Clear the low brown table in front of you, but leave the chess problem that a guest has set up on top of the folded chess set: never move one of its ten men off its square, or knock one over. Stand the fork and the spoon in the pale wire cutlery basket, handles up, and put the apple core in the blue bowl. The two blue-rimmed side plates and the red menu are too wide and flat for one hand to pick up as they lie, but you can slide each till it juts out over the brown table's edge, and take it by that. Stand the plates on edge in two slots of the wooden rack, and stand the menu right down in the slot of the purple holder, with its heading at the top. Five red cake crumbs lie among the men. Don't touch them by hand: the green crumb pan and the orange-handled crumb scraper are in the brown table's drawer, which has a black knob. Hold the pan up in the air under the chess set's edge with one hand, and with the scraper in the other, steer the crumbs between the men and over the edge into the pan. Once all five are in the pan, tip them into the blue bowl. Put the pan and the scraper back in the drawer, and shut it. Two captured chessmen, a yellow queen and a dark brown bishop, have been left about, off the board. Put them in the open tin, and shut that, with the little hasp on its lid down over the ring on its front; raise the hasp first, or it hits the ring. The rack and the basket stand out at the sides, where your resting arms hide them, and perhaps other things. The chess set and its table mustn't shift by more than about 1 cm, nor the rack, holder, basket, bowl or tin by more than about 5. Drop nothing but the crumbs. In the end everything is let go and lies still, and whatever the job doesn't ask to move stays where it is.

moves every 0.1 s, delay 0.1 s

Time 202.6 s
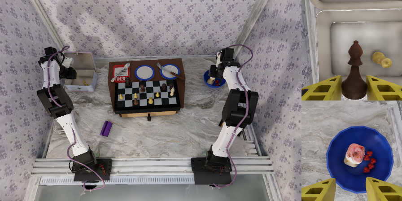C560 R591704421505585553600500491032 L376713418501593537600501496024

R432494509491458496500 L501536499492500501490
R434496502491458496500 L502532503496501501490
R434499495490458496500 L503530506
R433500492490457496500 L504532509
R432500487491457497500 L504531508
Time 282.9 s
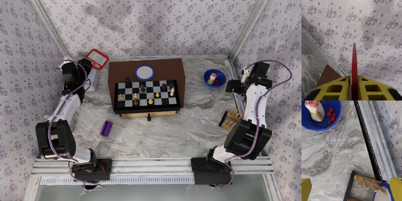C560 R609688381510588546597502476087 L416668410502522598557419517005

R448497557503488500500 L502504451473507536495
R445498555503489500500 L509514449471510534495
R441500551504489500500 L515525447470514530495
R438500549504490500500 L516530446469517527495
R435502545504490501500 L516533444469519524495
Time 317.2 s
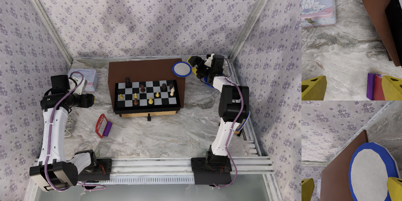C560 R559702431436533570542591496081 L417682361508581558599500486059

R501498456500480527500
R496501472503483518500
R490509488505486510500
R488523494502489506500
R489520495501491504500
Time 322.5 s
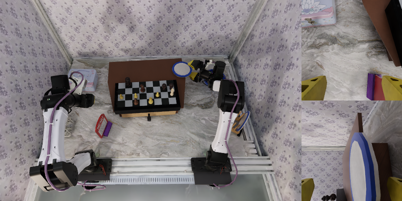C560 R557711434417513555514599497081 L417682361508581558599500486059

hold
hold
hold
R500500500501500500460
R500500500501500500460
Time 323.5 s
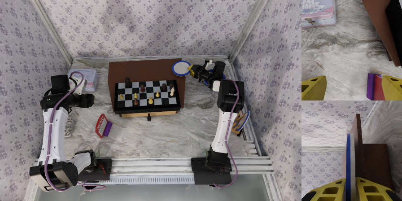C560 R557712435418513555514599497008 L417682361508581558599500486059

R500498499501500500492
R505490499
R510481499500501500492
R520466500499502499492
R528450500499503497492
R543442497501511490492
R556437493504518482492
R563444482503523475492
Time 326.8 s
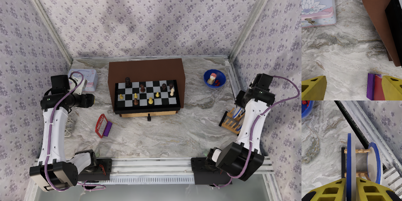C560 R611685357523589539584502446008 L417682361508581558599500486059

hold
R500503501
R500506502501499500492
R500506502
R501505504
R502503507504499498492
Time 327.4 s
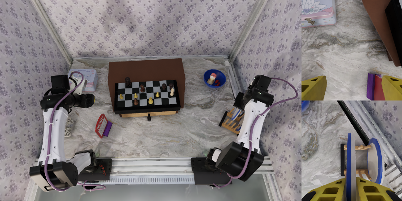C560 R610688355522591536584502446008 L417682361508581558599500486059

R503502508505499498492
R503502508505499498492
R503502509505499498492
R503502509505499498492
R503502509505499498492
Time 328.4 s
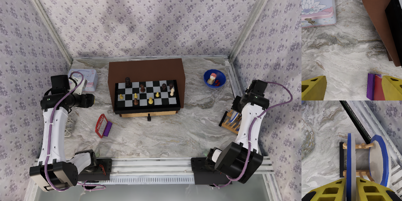C560 R610695355522591536584502446008 L417682361508581558599500486059

R503502509504499498492
R502502510505499498492
R502502510505499498492
R502504510504499498492
R503504510504499498492
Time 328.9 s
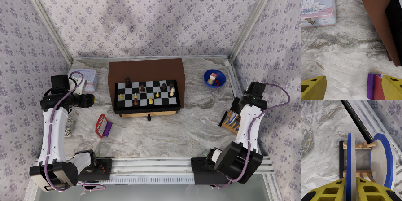C560 R610698355521591537584502446008 L417682361508581558599500486059

R503503509504499498492
R503503509504499498492
R503503509504499498492
R503503509504499498492
R503503509504499498492
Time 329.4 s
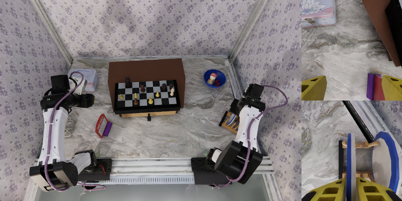C560 R610701355521591536584502446008 L417682361508581558599500486059

R503503510504499498492
R503503510504499498492
R503503510504499498492
R503504509504499498492
R503504509504499498492
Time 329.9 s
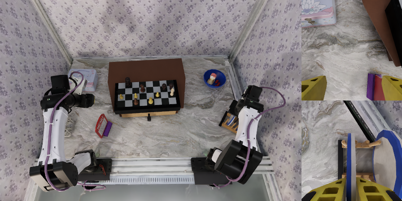C560 R610704355521591537584502446008 L417682361508581558599500486059

R502504509504499498492
R503504510504499498492
R503503510504499498492
R503503509504499498492
R503504509504499498492
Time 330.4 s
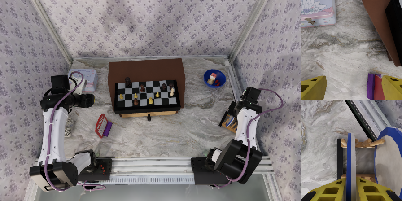C560 R610707355521591537584502446008 L417682361508581558599500486059

R503504509504499498492
R502505508503499498492
R501507507
R500500500500500500492
R500500500
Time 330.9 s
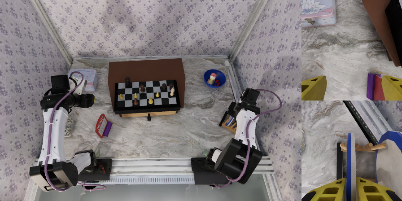C560 R611709356523589539584502446008 L417682361508581558599500486059

hold
hold
R498500500500499500518
R498500500500499500518
R499500500500499500515
hold
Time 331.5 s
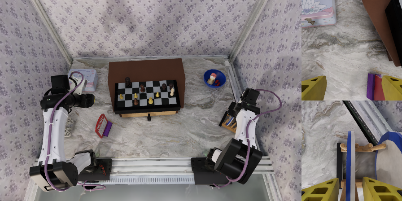C560 R611709356523589539584502446025 L417682361508581558599500486059

hold
hold
R498486498499500501500
R496472496
R494458497
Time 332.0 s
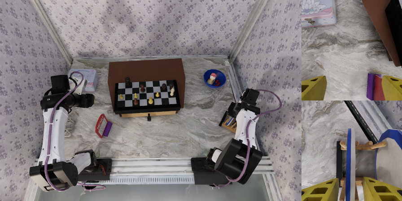C560 R610708355522590538584502447025 L417682361508581558599500486059

R493450499501499500500
R471458495499495501514
R448467492496491503514
R430473484495487504508
R428473478496487504500
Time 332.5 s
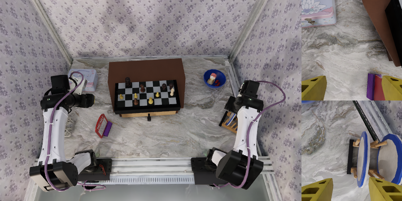C560 R600692355518590540590501456039 L417682361508581558599500486059

R455481480497495503500
R481489486497502502500
R500497492497507501500
R503498497498506500500
R503496501500504500500
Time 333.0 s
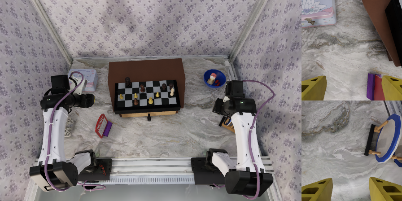C560 R584687350512591539594502466039 L417682361508581558599500486059

R503496502500503500500
R502496503
R501497503
hold
hold
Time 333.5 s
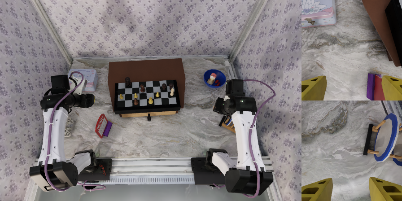C560 R585687350513591538593502464039 L417682361508581558599500486059

hold
hold
hold
hold
hold
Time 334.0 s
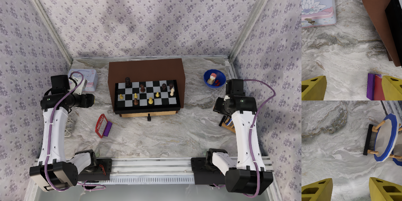C560 R585686350513591538593502463039 L417682361508581558599500486059

hold
hold
hold
hold
hold
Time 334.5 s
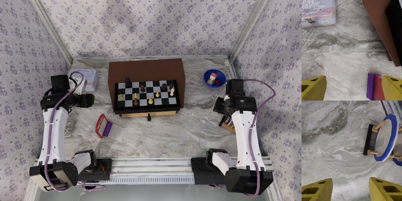C560 R585686350513591538593502463039 L417682361508581558599500486059

hold
hold
hold
hold
hold
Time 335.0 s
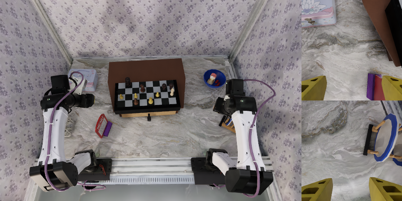C560 R585686350513591538593502463039 L417682361508581558599500486059

done
